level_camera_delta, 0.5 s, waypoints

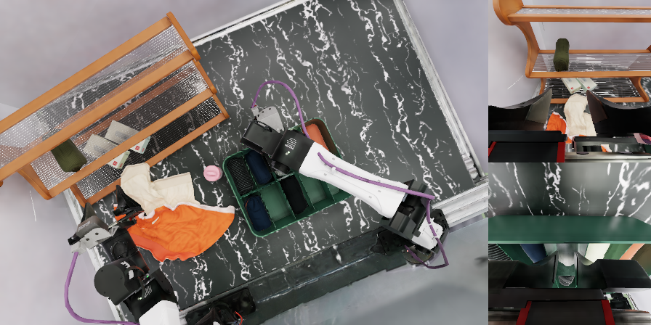R 97 849 38, -3 99 13, 90 -3 43, 31. L -326 694 -60, -53 9 84, 85 1 53, 77. Camera 898, 0 100 4, 100 0 0

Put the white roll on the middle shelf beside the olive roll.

R500450500506501512494 L580500490497521511502
